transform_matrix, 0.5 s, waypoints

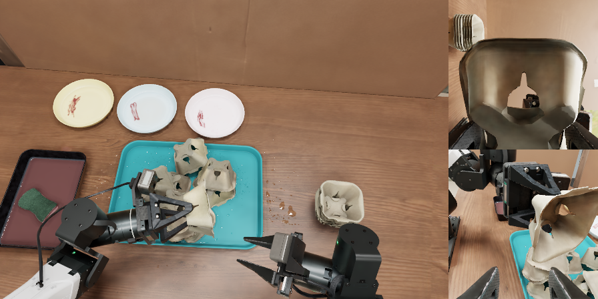R 167 -86 257, 25 94 -21, 97 -24 8, 37. L 232 30 240, 27 -96 0, 1 1 100, 59. Camera 51 -42 847, 47 2 -88, 7 -100 2
right matrix: -0.025 0.967 0.254 0.167 0.221 -0.242 0.945 -0.086 0.975 0.080 -0.208 0.257; gripper: 0.037
left matrix: 0.964 0.008 0.267 0.232 0.267 0.005 -0.964 0.030 -0.009 1.000 0.003 0.240; gripper: 0.059

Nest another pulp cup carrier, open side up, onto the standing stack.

right matrix: 0.041 0.976 0.212 0.165 0.182 -0.216 0.959 -0.074 0.982 -0.001 -0.187 0.256; gripper: 0.038
left matrix: 0.977 0.027 0.213 0.217 0.212 0.044 -0.976 0.025 -0.036 0.999 0.037 0.243; gripper: 0.018
